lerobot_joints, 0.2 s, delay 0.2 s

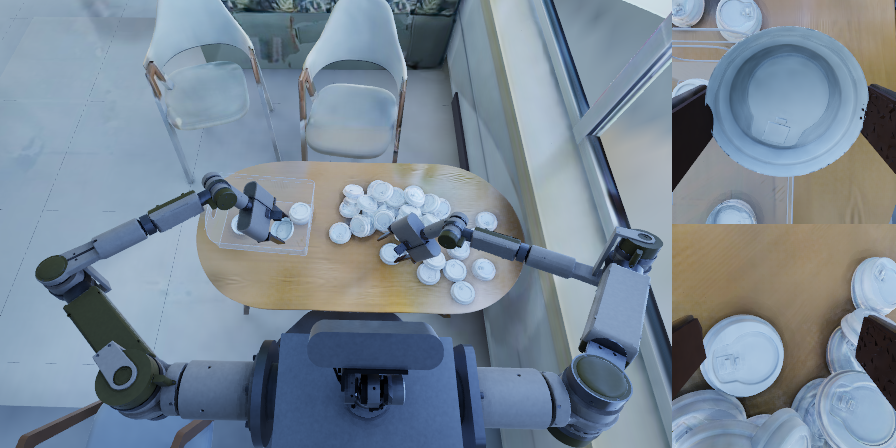R joints -28 54 -97 -100 -48 98, 457 -120 88, 6 52 -85, 66 62 42, 84. L joints 10 40 -103 -99 64 44, 467 229 210, 0 -44 -90, -100 4 -2, 79. Camera -18 35 1268, 43 2 -90, 3 -100 -1
{"right_j1.pos": -27.8, "right_j2.pos": 53.5, "right_j3.pos": -96.7, "right_j4.pos": -99.9, "right_j5.pos": -47.6, "right_j6.pos": 98.2, "right_grip.pos": 100, "left_j1.pos": 9.7, "left_j2.pos": 40.3, "left_j3.pos": -103.0, "left_j4.pos": -98.9, "left_j5.pos": 63.8, "left_j6.pos": 43.8, "left_grip.pos": 94}

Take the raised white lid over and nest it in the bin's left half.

{"right_j1.pos": -27.0, "right_j2.pos": 59.4, "right_j3.pos": -94.8, "right_j4.pos": -107.8, "right_j5.pos": -57.7, "right_j6.pos": 111.1, "right_grip.pos": 100, "left_j1.pos": 9.1, "left_j2.pos": 42.5, "left_j3.pos": -102.6, "left_j4.pos": -94.9, "left_j5.pos": 68.5, "left_j6.pos": 40.8, "left_grip.pos": 46}
